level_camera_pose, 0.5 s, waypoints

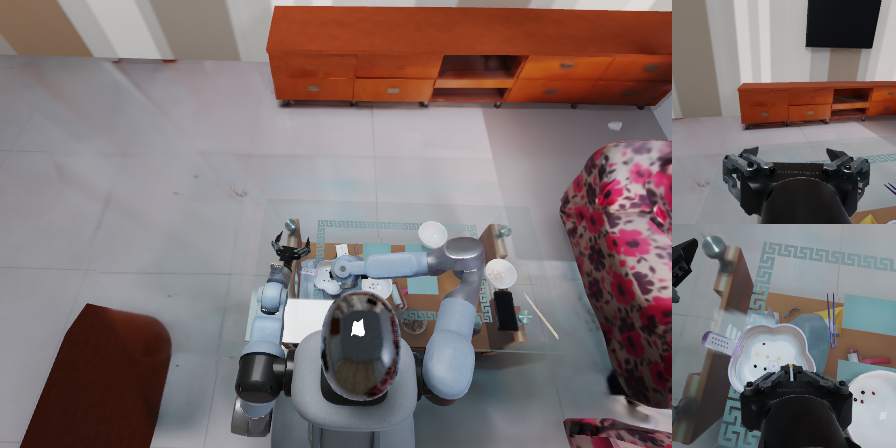R 28 1337 507, -5 96 29, 99 0 15, 5. L -144 1238 639, 18 28 94, 98 0 -19, 103. Camera 1384, 1 88 48, 100 -1 0
R507834377495596529599500515005 L464809410518528594598500481103

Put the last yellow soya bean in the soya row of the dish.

R507841379495595529599500515001
